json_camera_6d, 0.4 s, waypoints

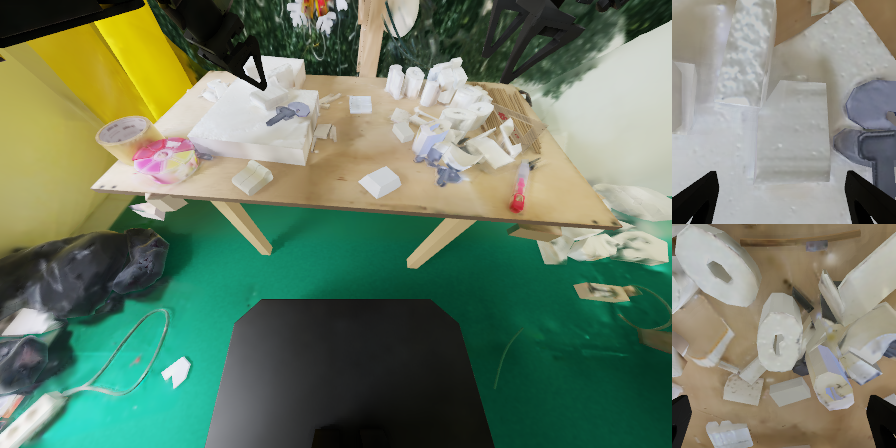R 277 -276 318, -11 49 86, -11 86 -50, 99. L -174 -297 381, 30 17 94, 75 57 -34, 72. Base. Camera 277, 0 -50 -87
{"right": {"position": [0.277, -0.276, 0.318], "rotation": [0.989, 0.145, 0.041, -0.105, 0.858, -0.503], "gripper": 0.099}, "left": {"position": [-0.174, -0.297, 0.381], "rotation": [0.597, -0.801, -0.044, 0.746, 0.574, -0.339], "gripper": 0.072}, "base": [0.000, 0.000, 0.000]}

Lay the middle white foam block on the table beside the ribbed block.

{"right": {"position": [0.277, -0.276, 0.318], "rotation": [0.989, 0.145, 0.041, -0.105, 0.857, -0.505], "gripper": 0.099}, "left": {"position": [-0.164, -0.290, 0.412], "rotation": [0.597, -0.801, -0.038, 0.746, 0.572, -0.341], "gripper": 0.071}, "base": [0.000, 0.000, 0.000]}
